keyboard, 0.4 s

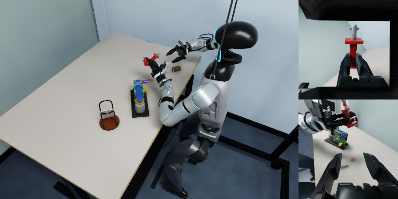R 127 678 974, -85 23 -47, -52 -20 83, 54. L 14 627 875, -44 -39 81, 58 56 59, 14. Camera 843, 0 73 69, 100 -1 0

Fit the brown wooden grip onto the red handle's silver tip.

R> d27 f33 w34 i4 e3 l16 L> x14
